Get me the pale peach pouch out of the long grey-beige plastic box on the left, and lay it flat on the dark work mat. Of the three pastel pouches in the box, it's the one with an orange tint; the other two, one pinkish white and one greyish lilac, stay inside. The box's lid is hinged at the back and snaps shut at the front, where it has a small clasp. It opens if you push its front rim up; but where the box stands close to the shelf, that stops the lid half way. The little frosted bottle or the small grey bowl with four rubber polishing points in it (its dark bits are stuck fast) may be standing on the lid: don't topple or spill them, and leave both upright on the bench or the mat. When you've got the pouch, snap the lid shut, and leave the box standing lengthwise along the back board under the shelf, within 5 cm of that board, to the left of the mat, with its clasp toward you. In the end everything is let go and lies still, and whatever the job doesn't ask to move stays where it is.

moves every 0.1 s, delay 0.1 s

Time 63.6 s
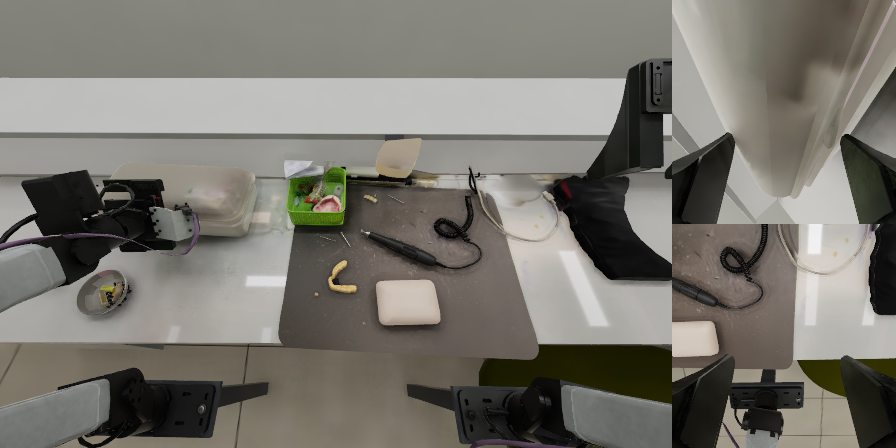C561 R587568304501587549600500499087 L396619326498564577499577436087

L517490512505502498500
L528490503505503497500
L538491497505503497500
L543493491505503496500
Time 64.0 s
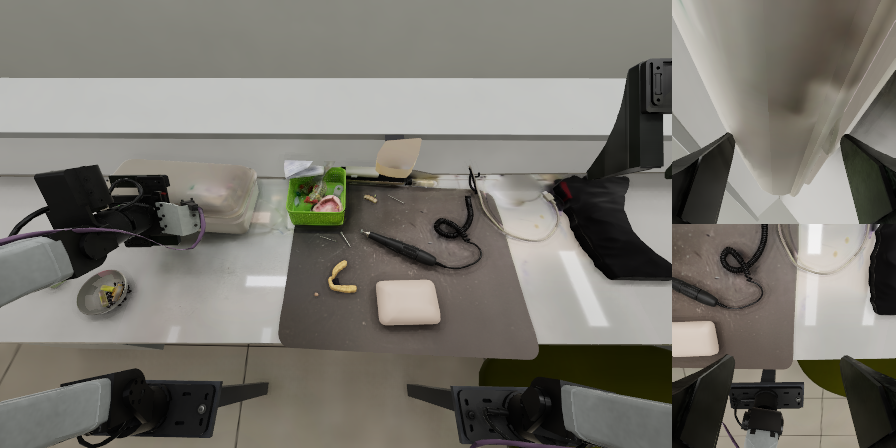C561 R587568304501587549600500499087 L400619328497564577497577436087

L540498487505502496500
L524508488503500496500
L512518490502498497500
L505523493501498498500
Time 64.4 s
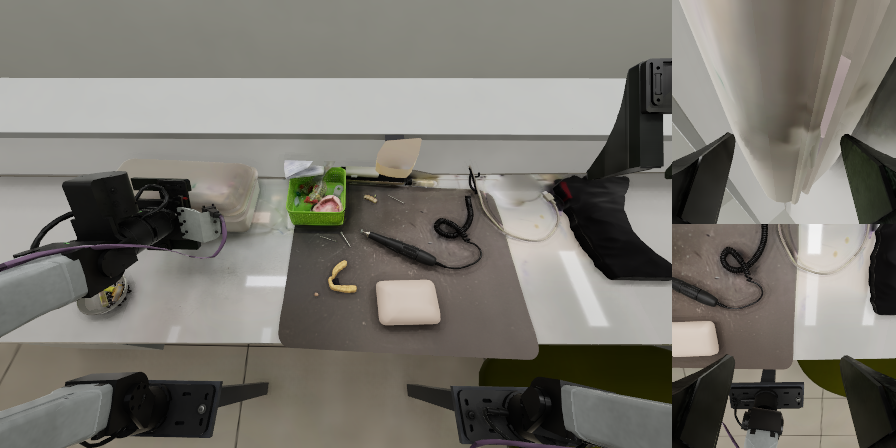C561 R587568304501587549600500499087 L410619325501561579496579439087

L505526496
L505531495
L505537491497500497500
L506539488494500497500
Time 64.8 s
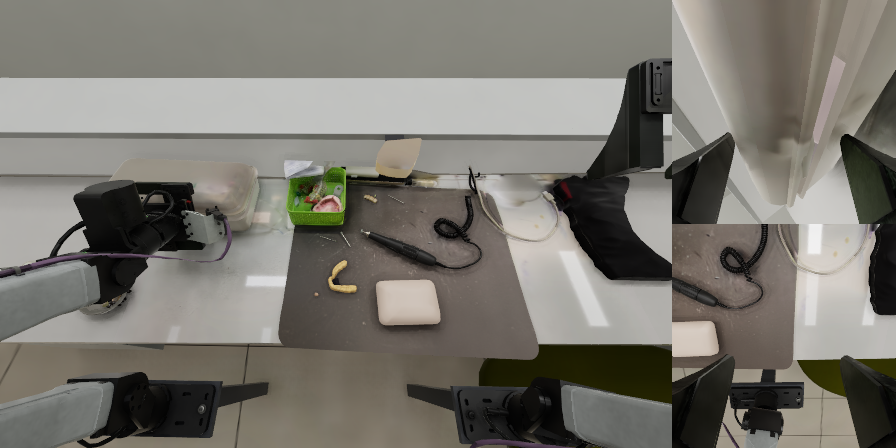C561 R587568304501587549600500499087 L409621327499554584496584446087

L506540485492500497500
L507538482490501497500
L508536480489501496500
L508530481489501496500
